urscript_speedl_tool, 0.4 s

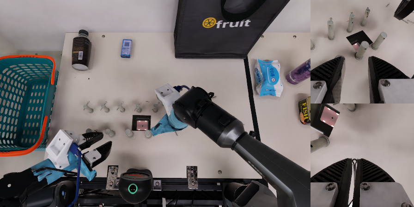R 50 602 110, -10 99 3, 87 7 48, 7. L -166 583 54, 64 58 51, 74 -26 -62, 32. Camera 691, -1 96 29, 100 1 0

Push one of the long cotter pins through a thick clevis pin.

speedl(in_tool([0.034, -0.029, -0.012, 0.03, 0.07, 0.71]), a=5) # right
rq_move(247) # right
speedl(in_tool([0.000, 0.000, 0.000, 0.00, 0.00, 0.00]), a=5) # left
rq_move(167) # left
